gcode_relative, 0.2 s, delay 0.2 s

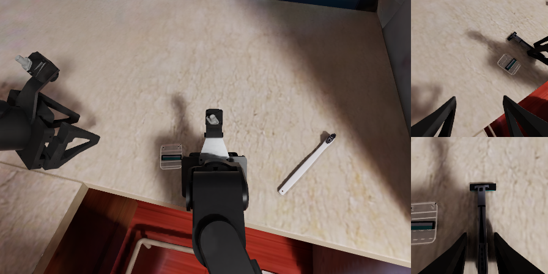R 595 4 16, 65 7 -76, 10 -99 0, 34. L 588 218 115, 55 -45 -71, -63 -77 0, 59. Camera 362 -8 456, 56 6 -83, 10 -100 -1

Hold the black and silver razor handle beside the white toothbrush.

T1 G91 G1 X0.8 Y-2.4 Z-0.4 A-0.2 B0.0 C0.0 S33.8
T2 G91 G1 X0.0 Y0.0 Z0.0 A0.0 B0.0 C0.0 S59.9
